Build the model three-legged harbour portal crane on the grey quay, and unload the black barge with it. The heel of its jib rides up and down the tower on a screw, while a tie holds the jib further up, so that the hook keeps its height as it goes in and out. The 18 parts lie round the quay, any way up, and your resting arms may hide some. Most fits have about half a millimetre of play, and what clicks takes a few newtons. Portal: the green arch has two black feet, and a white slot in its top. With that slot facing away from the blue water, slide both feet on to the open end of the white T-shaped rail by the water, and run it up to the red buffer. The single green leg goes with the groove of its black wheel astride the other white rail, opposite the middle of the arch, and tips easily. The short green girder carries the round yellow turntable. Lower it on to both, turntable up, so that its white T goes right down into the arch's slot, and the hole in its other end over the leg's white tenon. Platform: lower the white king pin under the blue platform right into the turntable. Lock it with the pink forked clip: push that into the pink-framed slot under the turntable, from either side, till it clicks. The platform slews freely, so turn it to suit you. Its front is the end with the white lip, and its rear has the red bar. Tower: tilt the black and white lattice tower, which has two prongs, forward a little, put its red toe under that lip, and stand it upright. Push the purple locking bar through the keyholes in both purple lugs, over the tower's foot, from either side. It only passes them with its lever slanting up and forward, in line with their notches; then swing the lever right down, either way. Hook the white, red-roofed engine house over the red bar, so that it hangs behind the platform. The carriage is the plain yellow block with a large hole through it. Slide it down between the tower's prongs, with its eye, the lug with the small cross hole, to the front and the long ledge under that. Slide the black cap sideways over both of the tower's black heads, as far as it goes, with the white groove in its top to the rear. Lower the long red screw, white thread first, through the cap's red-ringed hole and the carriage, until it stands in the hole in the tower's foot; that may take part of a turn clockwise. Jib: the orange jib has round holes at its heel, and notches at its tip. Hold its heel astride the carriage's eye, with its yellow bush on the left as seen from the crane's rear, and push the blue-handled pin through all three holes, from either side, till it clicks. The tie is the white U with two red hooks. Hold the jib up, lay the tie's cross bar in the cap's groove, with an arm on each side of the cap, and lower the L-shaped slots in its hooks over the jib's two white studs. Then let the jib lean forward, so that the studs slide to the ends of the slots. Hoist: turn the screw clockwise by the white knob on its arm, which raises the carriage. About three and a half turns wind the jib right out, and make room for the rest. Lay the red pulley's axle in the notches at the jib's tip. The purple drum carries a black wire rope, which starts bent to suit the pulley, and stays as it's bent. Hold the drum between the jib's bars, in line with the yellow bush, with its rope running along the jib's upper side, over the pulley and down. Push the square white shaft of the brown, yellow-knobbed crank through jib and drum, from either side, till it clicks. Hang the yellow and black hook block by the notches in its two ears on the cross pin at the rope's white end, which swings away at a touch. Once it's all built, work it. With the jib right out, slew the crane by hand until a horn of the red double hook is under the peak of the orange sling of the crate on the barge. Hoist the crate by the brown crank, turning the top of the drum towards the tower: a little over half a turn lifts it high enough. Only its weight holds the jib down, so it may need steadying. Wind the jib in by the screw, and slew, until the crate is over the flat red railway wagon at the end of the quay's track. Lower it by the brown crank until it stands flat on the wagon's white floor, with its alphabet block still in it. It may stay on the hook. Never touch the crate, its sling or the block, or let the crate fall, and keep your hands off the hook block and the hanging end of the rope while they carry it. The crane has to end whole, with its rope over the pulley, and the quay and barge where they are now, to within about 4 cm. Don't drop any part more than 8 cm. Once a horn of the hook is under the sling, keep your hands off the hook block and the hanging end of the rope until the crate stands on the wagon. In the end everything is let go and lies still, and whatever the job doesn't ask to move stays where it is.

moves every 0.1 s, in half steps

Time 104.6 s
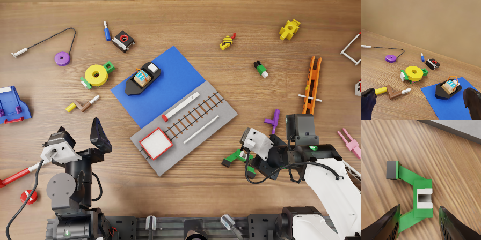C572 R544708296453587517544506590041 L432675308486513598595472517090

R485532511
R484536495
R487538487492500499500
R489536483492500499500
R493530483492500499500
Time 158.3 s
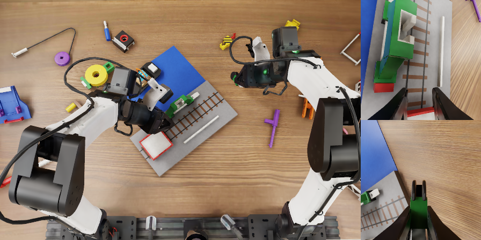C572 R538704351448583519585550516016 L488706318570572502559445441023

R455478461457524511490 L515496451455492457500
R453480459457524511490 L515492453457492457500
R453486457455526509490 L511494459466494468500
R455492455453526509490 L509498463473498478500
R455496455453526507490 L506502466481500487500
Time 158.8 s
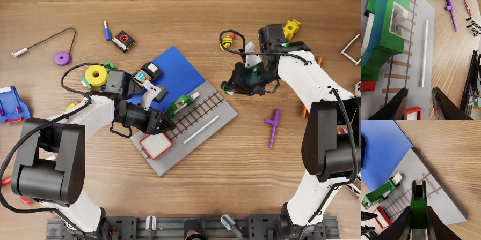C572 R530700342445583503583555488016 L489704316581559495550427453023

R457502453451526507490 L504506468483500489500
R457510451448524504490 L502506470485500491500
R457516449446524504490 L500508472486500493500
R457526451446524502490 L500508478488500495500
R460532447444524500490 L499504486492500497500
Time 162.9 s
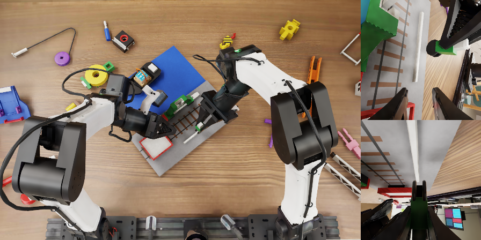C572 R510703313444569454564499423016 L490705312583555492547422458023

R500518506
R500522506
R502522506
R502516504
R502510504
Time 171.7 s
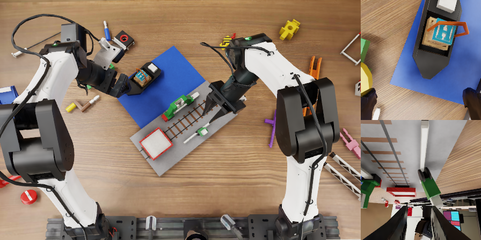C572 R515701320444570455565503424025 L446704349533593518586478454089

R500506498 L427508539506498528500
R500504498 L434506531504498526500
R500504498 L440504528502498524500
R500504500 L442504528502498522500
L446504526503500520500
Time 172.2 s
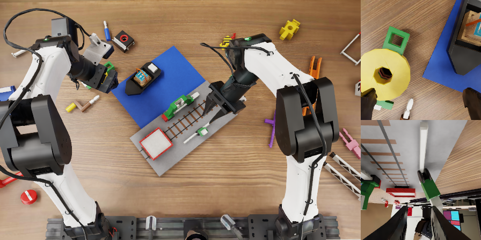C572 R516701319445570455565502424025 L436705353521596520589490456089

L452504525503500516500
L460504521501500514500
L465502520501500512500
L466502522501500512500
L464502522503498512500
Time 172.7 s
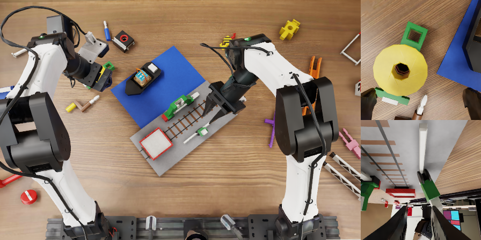C572 R516702319445570454565502424025 L431705354515597520589495456089

L464502522503498512500
L471502518503500510500
L477502518503500508500
L483502519504500506500
L483500519502500506500
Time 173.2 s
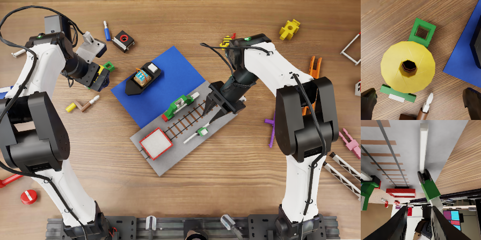C572 R516701320445570455565502424025 L429705354513597519590497456089

L485500519502500506500
L485500517504500506500
L487502511
L491502507
L493500508
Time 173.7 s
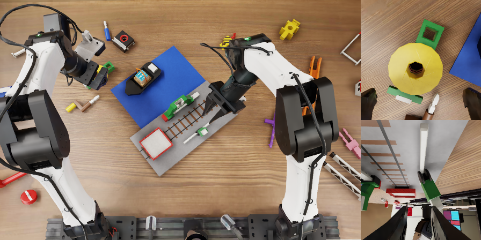C572 R516701320445570455565502424025 L427705356511597520590499456089

L498498506
L500498506
hold
hold
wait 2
L503514508
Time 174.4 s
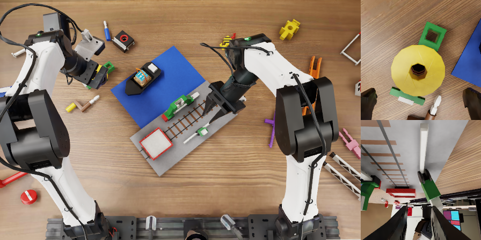C572 R516701320445570455565502424025 L427705357510597521590500456089

L507526515
L509532515
L511530509
L509522509
L509516509
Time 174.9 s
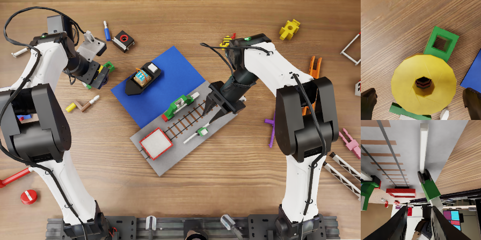C572 R516701320445570455565502424025 L426711359510597521590500456089

L510512505
L510512503
L512514505
L514518503
L514516501
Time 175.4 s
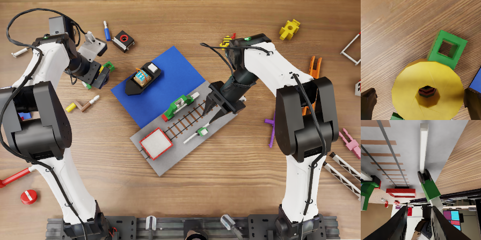C572 R516701320445570455565502424025 L426714361510597522590501456089

L514510499
L512506497
L512504497
L512504497
L510504497
L506504496
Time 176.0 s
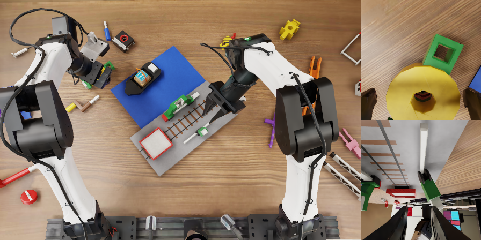C572 R516701320445570455565502424025 L427714361510597521590500456089

L502504496
L500504496
L500504496
L500504496
L500504496
L502504496
L502504496
L500504496
L500504496
L500504496
L500504494
L501502492
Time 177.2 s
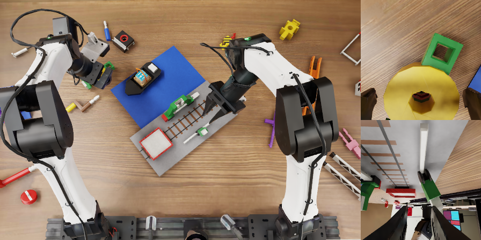C572 R516701320445570455565502424025 L428715360510597521590500456089

L500500494
L500496498
L500494500
L500494500
L500492500
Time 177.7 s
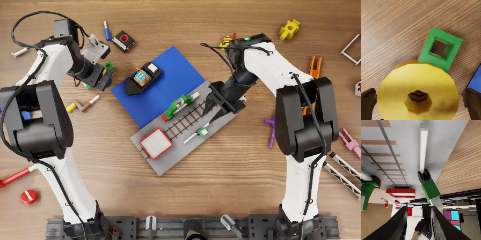C572 R516701320445570455565502424025 L428716359510597520590499456089

L500490502
L500490502
L500490504
L500490502
L500490502
L500492502
L500492502
L500492502
L500492502502500500460
L498492502502500500460
L500492502502500500460
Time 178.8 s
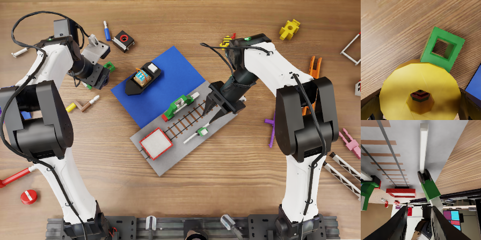C572 R516701320445570455565502424025 L428716359510597520590500456068

L500494502502500500460
L500494502502500500460
L500476502
L500460502
L500446504
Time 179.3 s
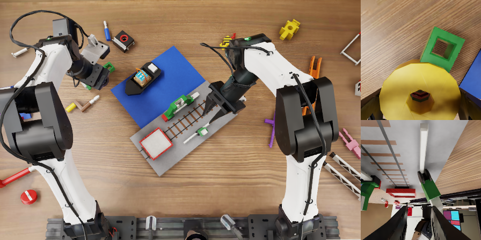C572 R516701320445570455565502424025 L428713357511598518590498456068

L497436512
L496446522508500501490
L496462522508500501490
L497478518506500500490
L497486514
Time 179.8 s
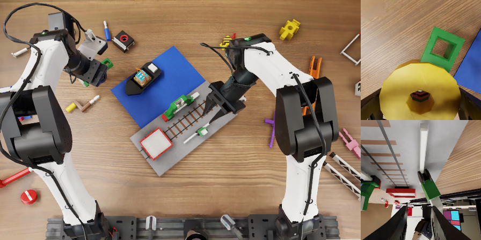C572 R516701320445570455565502424025 L428708358510598519590499456068

L499486514
L499486514
L499488512
L499494508
hold
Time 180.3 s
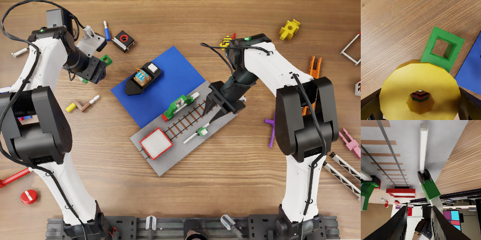C572 R516701320445570455565502424025 L428706360510597521590500456068

hold
L500504500
L500506498
L500506498
L500506498
L500506498
L500506498
L500504498
L500506498
R495506510511494511500 L502504498
R493512520525488520500 L500504498
R490516525534482526500 L502504498
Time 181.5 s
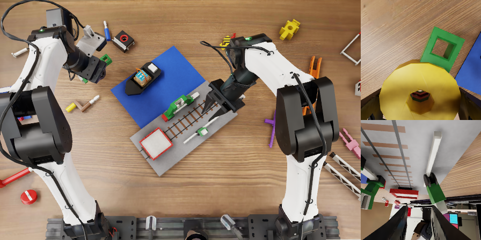C572 R515703322443571458566510426025 L428705360510597521590500456068

R491516519536478529500 L502504498
R489512517536476529500 L500504498
R489508517538476529500 L500504498
R489506519540476529500 L500504498
R489504517542476529500 L502504498
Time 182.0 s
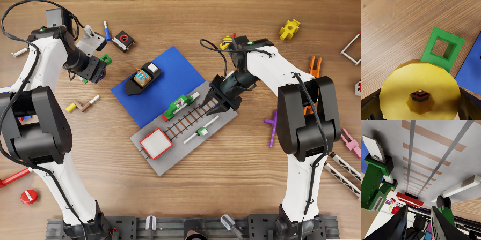C572 R513707328436570468571538441025 L428705360510597521590500456068

R489500517542474529500 L500504498
R489496515544474527500 L500504498
R489492517546474527500 L500504498
R491490515546474527500 L500504498
R491484517548474525500 L500504498
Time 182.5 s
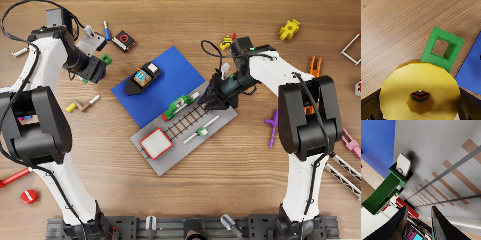C572 R512710334430567477570562465025 L428705360510597522590500456068

R491480517548474525500 L500504498
R491478515550474526500 L500504498
R491474515550474526500 L500504498
R491472513550474524500 L500504498
R491470515553474522500 L500504498
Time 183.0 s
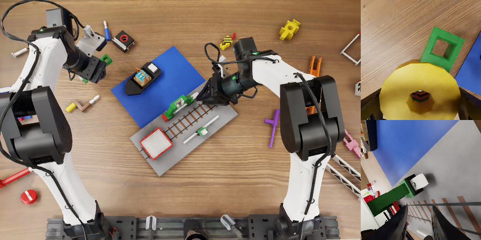C572 R511712339424563486565576494025 L428705360510597522590500456068

R491468515555474522500 L500504498
R493466514555476522500
R493466512555476520500
R493464510553476520500
R493464510553474518500
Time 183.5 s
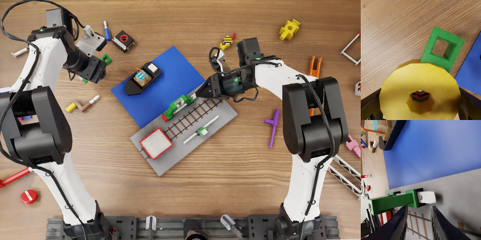C572 R510711343419558494555579527025 L428705360510597521590500456068

R495464510555474518500
R495462510557476518500
R496462506557476518500
R496460504555476516500
R496458504555476514500
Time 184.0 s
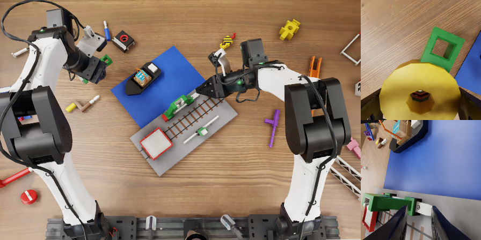C572 R510709347415552501544570557025 L428706360510597521590500456068

R496458504557476514500
R496458502557476514500
R498458500557478514500 L525486510506514502490
R498458498557478512500 L551472520510528503490
R498462494541482509500 L549472519510526503490
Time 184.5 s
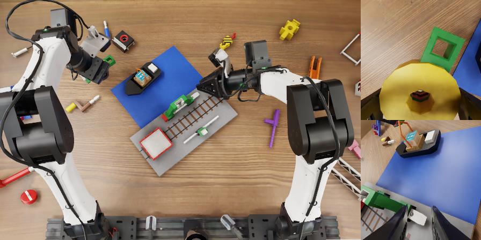C572 R510706349411546507532550581025 L432706360511597521587501450068

R498460494543482509500 L558458526516534505490
R498460498549482510500 L560444532520536505490
R500458496553482510500 L570430537524544508490
R500456494555480510500 L577416544528546508490
R499462492541484509500 L554424536524534506490
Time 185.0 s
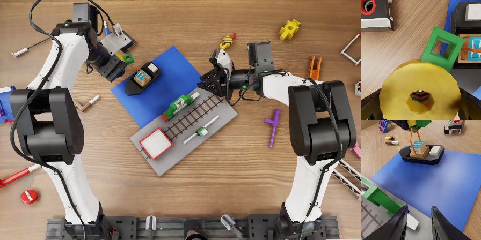C572 R510704351409540511523526594025 L445703363514596523572506431068

R499460490542484507500 L552422530524534504490
R501460490546484507500 L558416526526536504490
R501462490540486507500 L546420525524528504490
R501462490542486507500 L558412524528534504490
R501462490546484507500 L565402523530536504490
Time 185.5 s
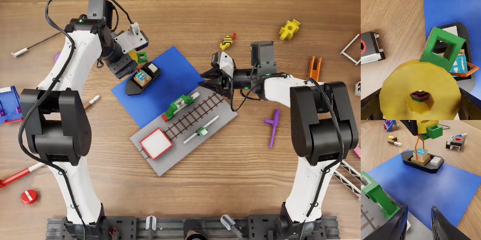C572 R510701351407535513516505599025 L455700365517595525556511418068

R501464488538488507500 L551404522528530504490
R501462486542488505500 L561394520530532502490
R501462482546486505500 L565388519532536502490
R501464484538488505500 L553396518530530500490
R503468482540488505500 L561390514532532500490
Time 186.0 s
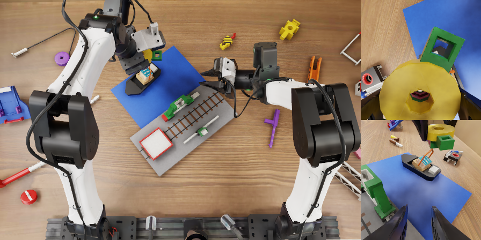C572 R511699351406531515510482598025 L466694366521594528538519409068

R505470480546486503500 L567388511532536500490
R505472480538488503500 L555394510530528500490
R506472478542488503500 L562390502532532500490
R508472476548486503500 L566388497532536500490
R506474476538488505500 L554396500530530500490
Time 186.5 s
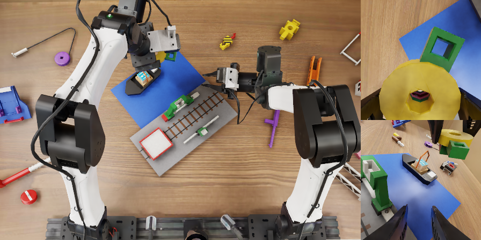C572 R512698349405526517505460591025 L478687365525592531518527405068

R508476474540488503500 L563398490528534500490
R508480470546488503500 L566404481526538500490
R506480472538488503500 L553408486524530500490
R508486469538488503500 L558416476522532500490
R510488467544488503500 L561424466518536501490
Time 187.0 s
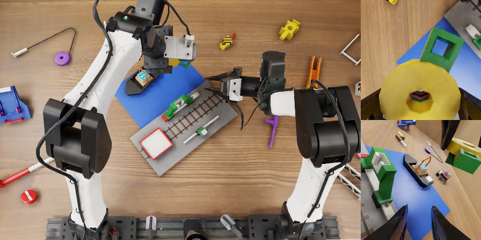C572 R514697346404521518501439579025 L488684360529591529497531405068

R508490469536490503500 L548428469516530499490
R510496467534488502500 L549442461510530501490
R511500465538488501500 L543456455506528502490
R511502465536490501500 L539460457504526502490
R511506459534490500500 L536474450500526502490
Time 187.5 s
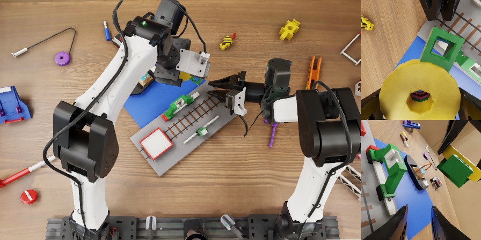C572 R516697342403517518498422563025 L497686350529594519477526406068

R509508457534490500500 L526490444494522504490
R511510457534490500500 L520502439492520503490
R511510455534490500500 L517512429485520507490
R511512453532490500500 L513510427483520507490
R509514453530490500500 L511506435486518505490
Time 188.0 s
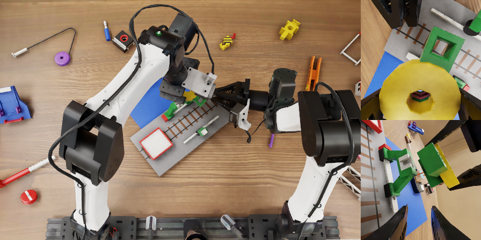C572 R519698336402513518496410543025 L500692337524597503464512407068

R505514462522492500500 L509498455492514501490
R504512466518494501500 L505496460494512502490
R504508468516494501500 L505494462494512502490
R504510466512494501500 L503494460492510501490
R504510470510494501500 L505490464494510502490
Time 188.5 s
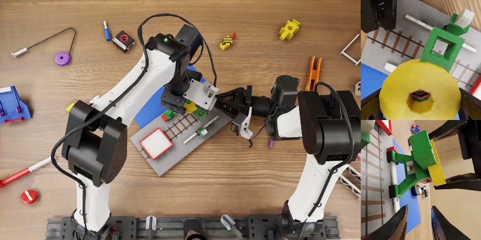C572 R520698332402511517495405530025 L500696330520598494458503409068

R504508472510496501500 L504490470496508500490
R504508474508496501500 L506488474496508500490
R502508476506496500500 L506488476496506500490
R502508476506496500500 L506488476498506500490
R502508476506496500500 L506490476496506500490
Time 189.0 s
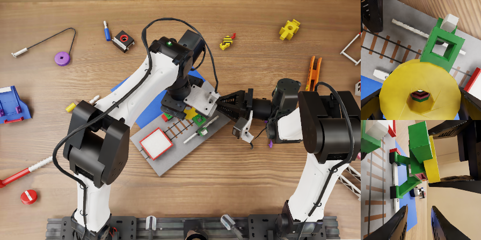C572 R521699330402510517494403524025 L500698326518598490455499411068

R502508478 L504488478496506500490
R501506480 L503486486
R501506482 L505486490
R499506484 L505486492
R499504484 L505484492
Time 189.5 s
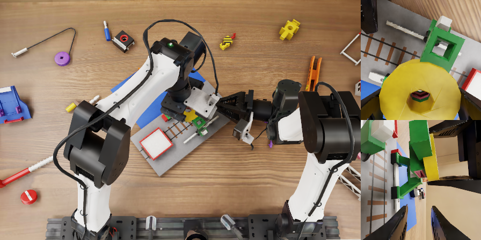C572 R521699329402510516494403522025 L500698325517598488454497411068

R499506484 L505486492
R499504488 L504486494
R499502492 L504486498
R500500496 L502486498
L502486500
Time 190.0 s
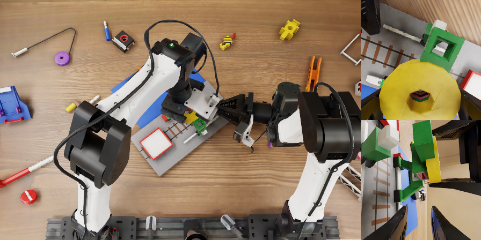C572 R521700328402509515494403523025 L501698324517598487453496412068

L502486502
L502488502
L502492502
L500494502
L500498502
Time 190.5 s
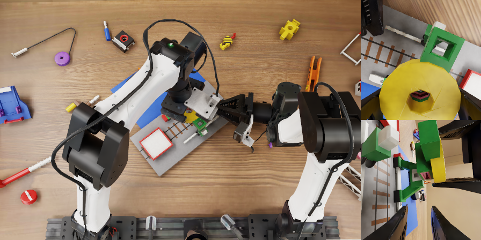C572 R521700328402509515494403523025 L501696324518598488453498412068

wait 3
L500504506502498498490
L499508510
L497510508502498498490
L497514508
L498518506500498496490
L496516502
L496512500
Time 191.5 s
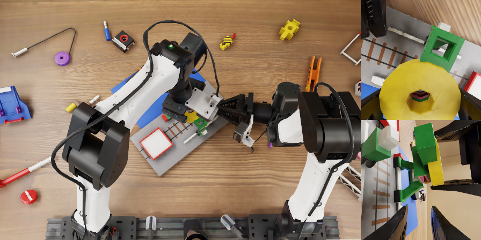C572 R521700328402509515494403523025 L502698324520597489453500412068

L496510502
L496508504
L496508504
L494506502
L496504502
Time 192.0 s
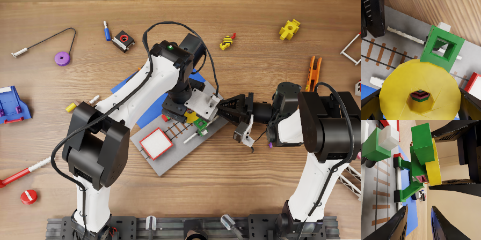C572 R521700328402509515494403523025 L501698324520597489453500412068

L498502502
hold
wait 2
L500506500
L500508500
L500510498
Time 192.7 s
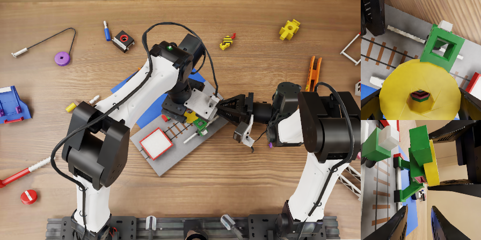C572 R521700328402509515494403523025 L501699325521597489453500412068

L500510498500500502490
L500512496
L502512498
L500508496
L502506498
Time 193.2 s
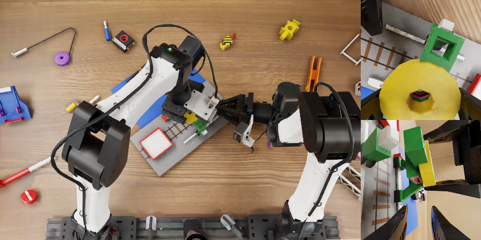C572 R521700328402509515494403523025 L501700324521597489453500412068

L502506498
L502504498
L502504498
L502504498
L500504498
hold
hold
L498504500
L498504500
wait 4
L500508500
L500514500
L500518500
L500516498
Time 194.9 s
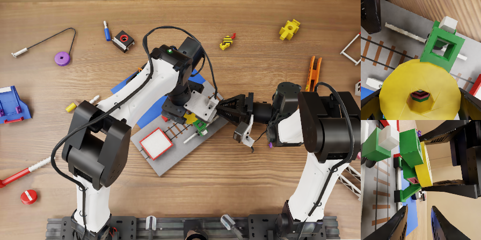C572 R521700328402509515494403523025 L501702325520597490454501411068

L500518498
L500520498
L500518498
L500514498
L500512498
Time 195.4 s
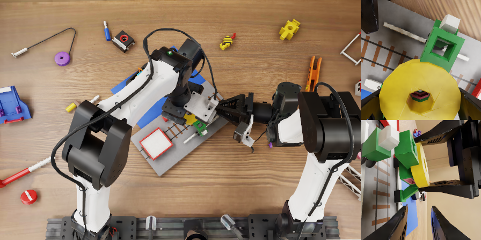C572 R521700328402509515494403523025 L501703325521597491454501411068

L500512498
L500512498
L500512498
L500512498
L500510498
L500508498
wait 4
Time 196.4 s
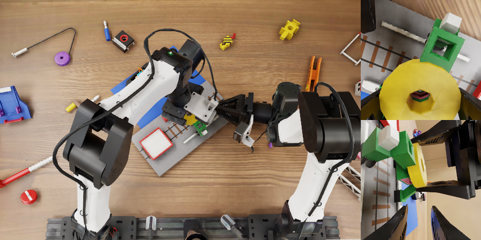C572 R521700328402509515494403523025 L501704325520597490454500411068

L500502500500500500514
L500500502500500500510
L500500500500500500508
hold
L500496502
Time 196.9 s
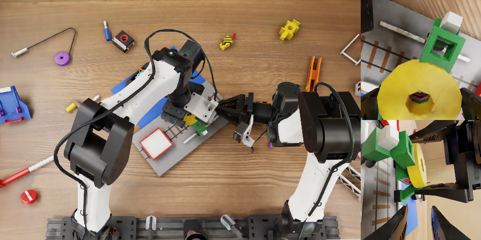C572 R521700328402509515494403523025 L501705324520597489454500411078

L500494502
L500496502
L500496502
L500496502
L500496502
L500496502
L500496502
L500496502
L500496502
L500496502
L500496502502500498460
L502496502502500500460
L500496500500500500460
L500496500500500500460
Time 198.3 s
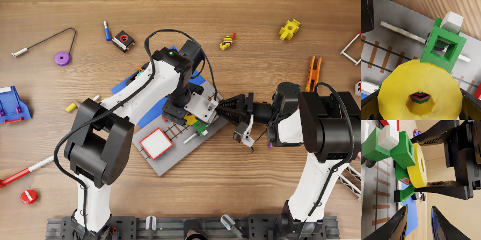C572 R521700328402509515494403523025 L501705325520597489454500411068

L500496500502500500460
L500492500
L498488498500500500490
L498482498
L498476500
L500466500
L500454502
L502448502
L502444502
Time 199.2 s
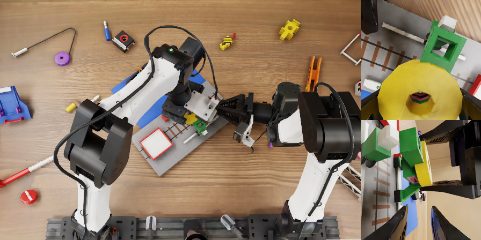C572 R521700328402509515494403523025 L501702324519597488453499412068

L500454502
L502462504
L502470504
L504472506504498496490
L504472506506498496490
